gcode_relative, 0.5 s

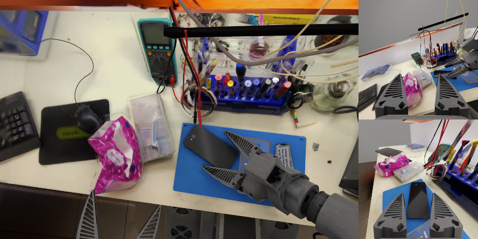R 499 84 38, 37 70 -61, 88 -47 0, 94. L 364 256 187, 93 -1 -36, -11 -95 -28, 119. Camera 434 102 660, 22 14 -97, 12 -99 -12

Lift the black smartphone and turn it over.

T1 G91 G1 X1.1 Y1.3 Z-4.6 A0.0 B0.0 C0.0 S94.4
T2 G91 G1 X0.0 Y0.0 Z0.0 A0.0 B0.0 C0.0 S118.8
